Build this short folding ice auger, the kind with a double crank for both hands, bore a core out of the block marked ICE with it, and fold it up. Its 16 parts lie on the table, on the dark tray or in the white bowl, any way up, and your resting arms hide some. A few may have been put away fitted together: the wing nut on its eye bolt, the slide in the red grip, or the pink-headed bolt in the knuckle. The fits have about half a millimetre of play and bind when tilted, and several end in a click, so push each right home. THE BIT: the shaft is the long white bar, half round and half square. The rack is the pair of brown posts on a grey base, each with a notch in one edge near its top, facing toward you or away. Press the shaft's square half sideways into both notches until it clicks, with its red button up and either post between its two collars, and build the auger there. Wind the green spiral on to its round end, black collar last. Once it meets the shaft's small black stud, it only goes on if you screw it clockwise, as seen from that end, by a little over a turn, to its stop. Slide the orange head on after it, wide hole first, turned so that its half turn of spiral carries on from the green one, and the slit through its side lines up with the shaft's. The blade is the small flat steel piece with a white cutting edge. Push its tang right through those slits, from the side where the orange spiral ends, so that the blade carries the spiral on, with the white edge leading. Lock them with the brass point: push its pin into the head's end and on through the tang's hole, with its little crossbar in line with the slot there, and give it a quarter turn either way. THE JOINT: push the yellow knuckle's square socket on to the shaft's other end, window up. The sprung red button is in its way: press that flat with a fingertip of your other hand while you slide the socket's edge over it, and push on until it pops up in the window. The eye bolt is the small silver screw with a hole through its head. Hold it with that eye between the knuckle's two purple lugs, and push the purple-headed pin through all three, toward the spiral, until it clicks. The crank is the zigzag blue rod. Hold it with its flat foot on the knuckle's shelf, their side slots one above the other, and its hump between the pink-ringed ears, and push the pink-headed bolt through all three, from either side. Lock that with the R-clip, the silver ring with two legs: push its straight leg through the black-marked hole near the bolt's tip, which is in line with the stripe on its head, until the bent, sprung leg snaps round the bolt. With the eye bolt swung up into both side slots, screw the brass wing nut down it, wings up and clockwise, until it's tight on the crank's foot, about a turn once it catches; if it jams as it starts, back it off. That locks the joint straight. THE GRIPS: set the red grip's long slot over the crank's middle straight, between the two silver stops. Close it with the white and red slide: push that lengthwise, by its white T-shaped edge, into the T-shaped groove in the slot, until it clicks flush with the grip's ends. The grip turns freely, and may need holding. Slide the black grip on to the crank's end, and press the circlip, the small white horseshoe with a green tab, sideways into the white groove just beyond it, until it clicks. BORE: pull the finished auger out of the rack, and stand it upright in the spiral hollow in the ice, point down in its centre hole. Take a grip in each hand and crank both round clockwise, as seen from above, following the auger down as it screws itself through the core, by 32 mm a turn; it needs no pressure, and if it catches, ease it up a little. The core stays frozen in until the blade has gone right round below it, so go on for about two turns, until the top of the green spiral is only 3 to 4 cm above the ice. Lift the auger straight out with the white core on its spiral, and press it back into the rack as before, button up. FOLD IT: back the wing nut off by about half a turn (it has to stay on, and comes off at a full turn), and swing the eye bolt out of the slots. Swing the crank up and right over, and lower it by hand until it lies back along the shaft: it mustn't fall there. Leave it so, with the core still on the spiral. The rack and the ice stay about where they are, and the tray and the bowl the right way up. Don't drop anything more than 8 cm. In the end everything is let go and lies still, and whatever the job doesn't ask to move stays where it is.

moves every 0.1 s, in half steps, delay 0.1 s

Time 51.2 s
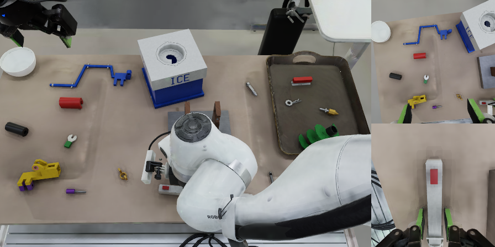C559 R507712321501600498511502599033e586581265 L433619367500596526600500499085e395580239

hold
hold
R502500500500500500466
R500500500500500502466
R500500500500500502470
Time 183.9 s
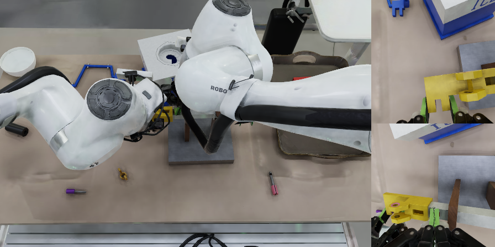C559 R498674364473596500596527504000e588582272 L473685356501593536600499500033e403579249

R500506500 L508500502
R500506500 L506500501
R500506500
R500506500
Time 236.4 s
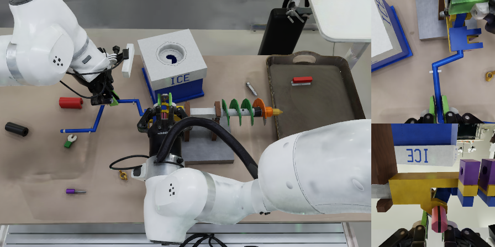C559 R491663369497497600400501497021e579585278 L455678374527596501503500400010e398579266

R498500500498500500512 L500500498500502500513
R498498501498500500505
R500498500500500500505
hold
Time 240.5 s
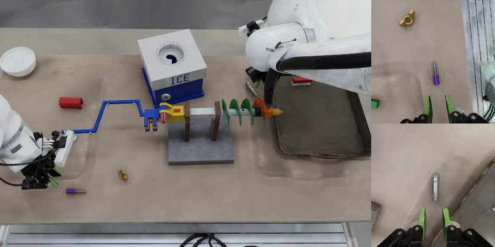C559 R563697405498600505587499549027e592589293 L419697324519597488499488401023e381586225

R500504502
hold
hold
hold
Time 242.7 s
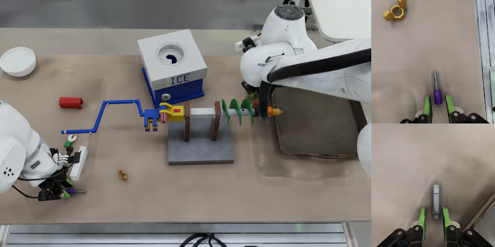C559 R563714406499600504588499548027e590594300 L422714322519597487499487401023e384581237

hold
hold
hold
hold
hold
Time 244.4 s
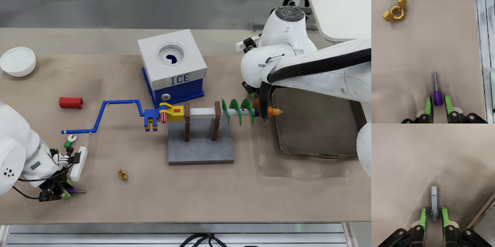C559 R563714406498600505588499547019e590594300 L422714322519597488499488401016e383581237

R500498498500500500486 L500500500500500500487
R500498500500500500488 L500500500500500500487
R500500500500500500488 L500500500500500500487
R500502500500500500488
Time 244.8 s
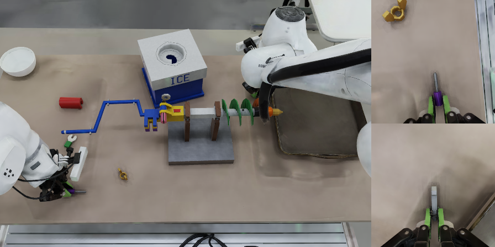C559 R563714406498600505588499547012e590593299 L422714322520597488499488401013e383582235

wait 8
R500476500 L500478500
R500454500 L500456500
R501438496 L498440500
R503444495 L496444499
R502474499 L498470500
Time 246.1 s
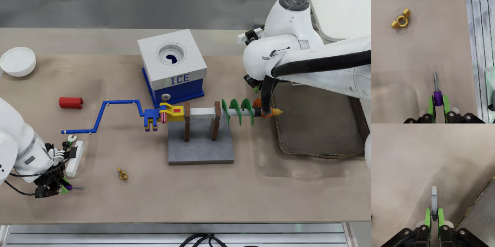C559 R563705406498600506588499548012e591592297 L423705322520597488499488401013e381584230

R502494499 L498492500
R500504498 L496504499
hold
hold
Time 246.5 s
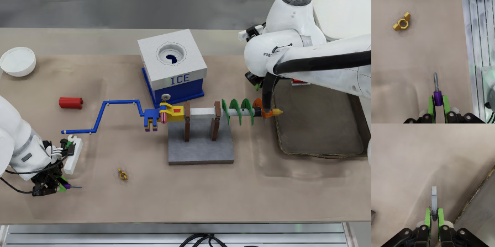C559 R563703406498600505588499548012e591591296 L422702322520597488499488401013e381585227

hold
hold
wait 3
R478464480506504499490 L513456513
R456428463514508501490 L527410525
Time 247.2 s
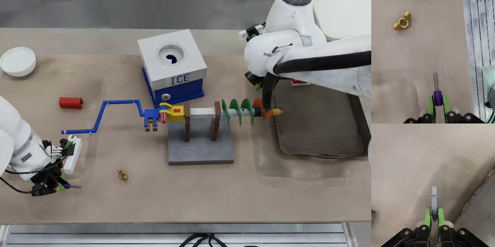C559 R563702406498600506588499547012e591590294 L422701323520597488499488401013e381585227

R441406447518508500490 L538382532
R447418448518510500490 L537394527
R447432454518510500490 L541408535500498498490
R440434451520510503490 L546408540
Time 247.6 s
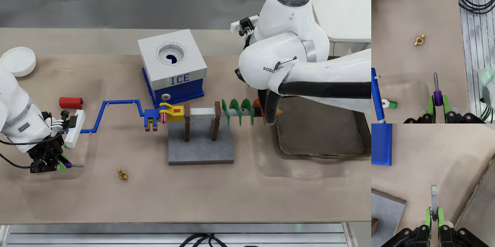C559 R550682395498598520592493540012e594582276 L430677331520597489499489401013e381585228

R437432444520510503490 L558420551501498494490
R437436444522510503490 L566432561499498494490
R433446445522512503490 L574482569502498490490
R430452442524512504490 L577520572502498490490
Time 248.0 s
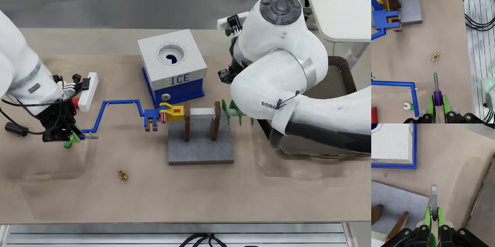C559 R537669385498594534594491532012e596580263 L441664341524597491500491400013e384582236

R426462439524512504490 L567566562505498489490
R425466437526512504490 L557582553504498491490
R421480434525512506490 L548586540504498491490
R419490433527512507490 L543584535504498491490
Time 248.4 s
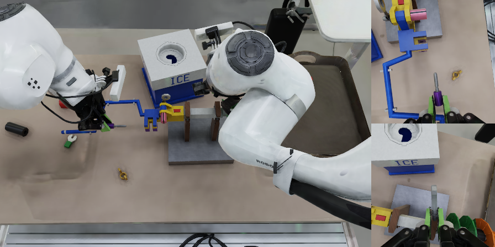C559 R521661371498587550597490522012e597579251 L454677353530595494501493400013e391579252

R421506436527512507490 L540546520501498494490
R420514438527512507490 L542510506
R422528440527510509490 L527488498
R422536440527510509490 L508496500
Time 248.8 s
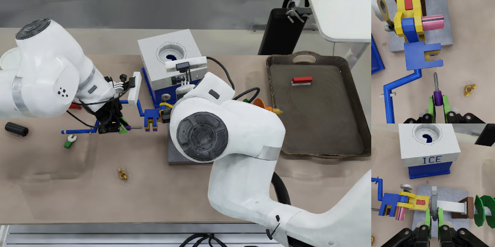C559 R502663354498574568599492511012e594580246 L464685357533594495501494400013e395579260

R425550443525510508490 L496504501
R424552447524508510490
R427560452522508510490
R433566455520508509490
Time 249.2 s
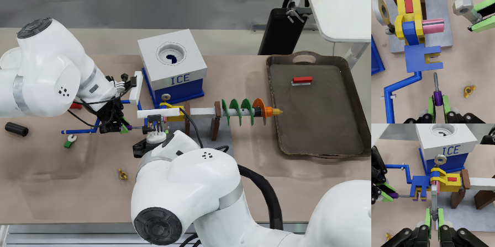C559 R487674342498561579600497504012e586581253 L463685357533594495501494400013e395579260

R457584475513504505490
R481600495
R497574520
R493532529
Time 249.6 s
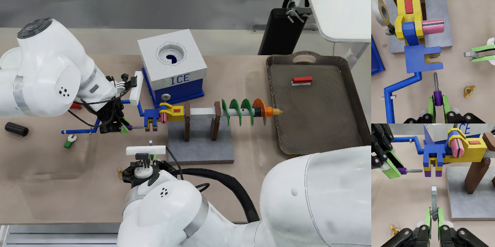C559 R482693339499557582600499502012e579584271 L463685357533594495501494400013e395579260

R492500535
R495502536
R496502526
R494500509
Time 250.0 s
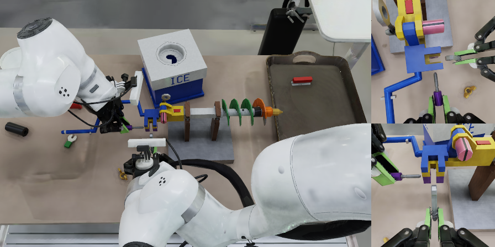C559 R481693346499556583600499502012e578586277 L463685357533594495501494400013e395579260

R495500495
hold
hold
hold
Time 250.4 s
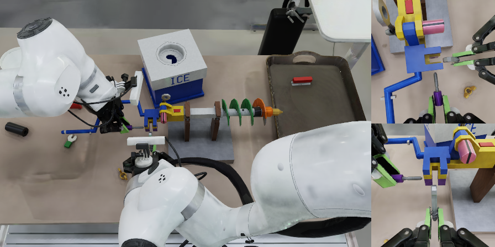C559 R481693346499556583600499502012e578586278 L463685357533594495501494400013e395579260

R501500502
R501502506
R501502506
R499502506
R499500506
hold
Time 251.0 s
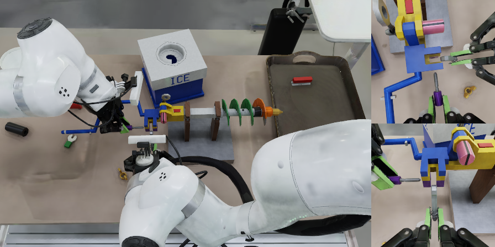C559 R482693347499556583600499502012e578586278 L463685357533594495501494400013e395579260

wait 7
R499500504
R500500508
R500500510500500502490
R500500508
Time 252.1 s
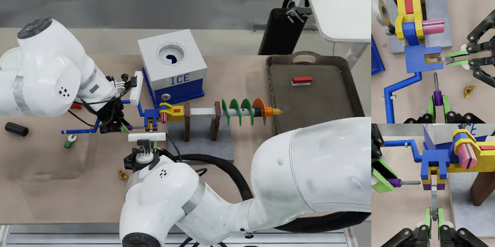C559 R481693349498556583600500502012e578586279 L463685357533594495501494400013e395579260

R500500508
R500500510
R499500506
hold
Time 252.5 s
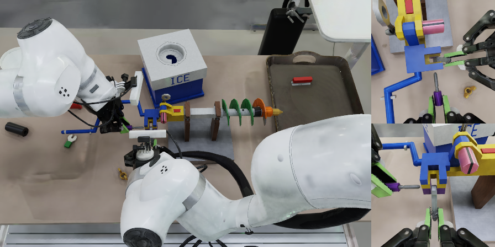C559 R481693350498556583600500502012e578586279 L463685357533594495501494400013e395579260

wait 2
R500500502
R501500506
R500498510
R500500510502500500490
R499500506
